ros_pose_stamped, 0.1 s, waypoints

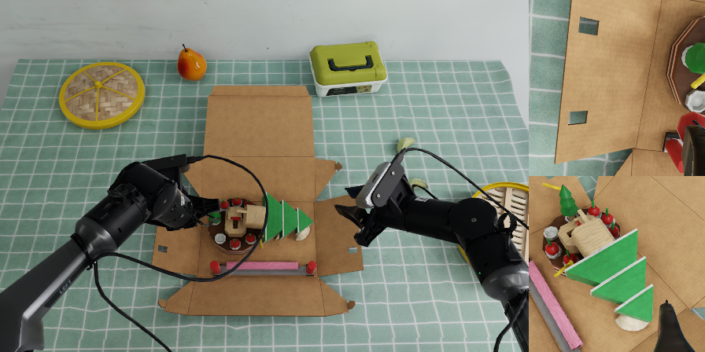R 301 -154 196, 46 64 -62, 81 -59 -1, 35. L 288 135 147, 20 -9 -98, 12 -99 11, 3. Camera 0 -3 851, 47 0 -88, 0 -100 0
right_pose: {position: {x: 0.3007, y: -0.1537, z: 0.1960}, orientation: {x: -0.803, y: -0.408, z: -0.386, w: 0.200}}
right_gripper: {position: 0.0353}
left_pose: {position: {x: 0.2883, y: 0.1351, z: 0.1467}, orientation: {x: 0.992, y: 0.063, z: 0.098, w: 0.051}}
left_gripper: {position: 0.0026}

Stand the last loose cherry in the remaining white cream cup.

right_pose: {position: {x: 0.3007, y: -0.1538, z: 0.1963}, orientation: {x: -0.806, y: -0.403, z: -0.384, w: 0.200}}
right_gripper: {position: 0.0350}
left_pose: {position: {x: 0.2889, y: 0.1049, z: 0.1232}, orientation: {x: 0.993, y: 0.027, z: 0.107, w: 0.034}}
left_gripper: {position: 0.0000}
